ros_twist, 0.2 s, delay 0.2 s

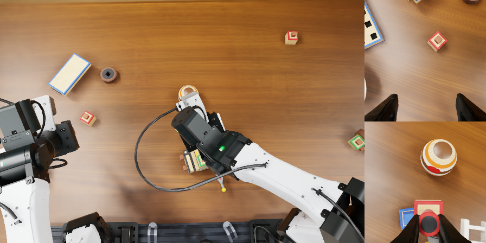R 288 -7 118, 61 14 -78, 39 -91 14, 18. L 236 318 191, 47 9 -88, 26 -96 4, 52. Camera 33 30 903, 31 0 -95, -2 -100 0

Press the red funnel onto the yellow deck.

right_twist: {linear: {x: -0.062, y: -0.043, z: 0.002}, angular: {x: 0.05, y: 0.29, z: -0.13}}
right_gripper: {position: 0.004}
left_twist: {linear: {x: 0.001, y: 0.002, z: -0.001}, angular: {x: 0.03, y: -0.02, z: 0.01}}
left_gripper: {position: 0.053}
